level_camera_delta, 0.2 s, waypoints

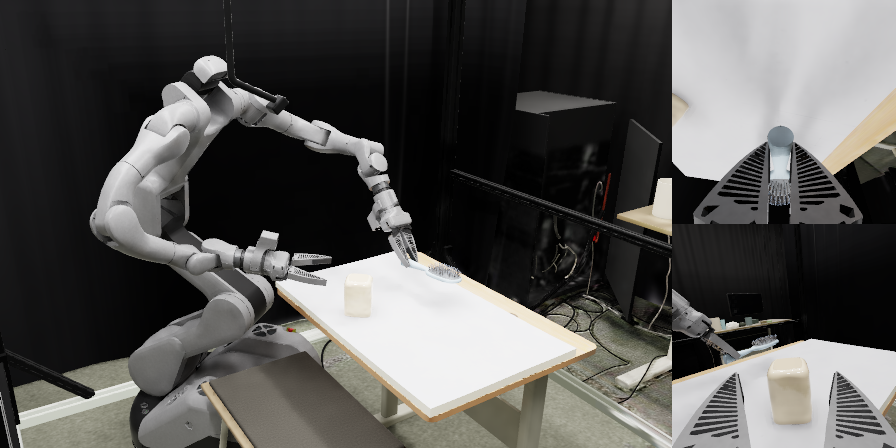R -30 753 1664, 99 12 -9, -10 10 -99, 119. L 236 791 1816, 35 78 -52, 76 9 65, 28. Camera 880, 0 34 94, 100 0 0

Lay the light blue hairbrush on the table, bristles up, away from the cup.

R498525500490504501501 L508523501509500495472
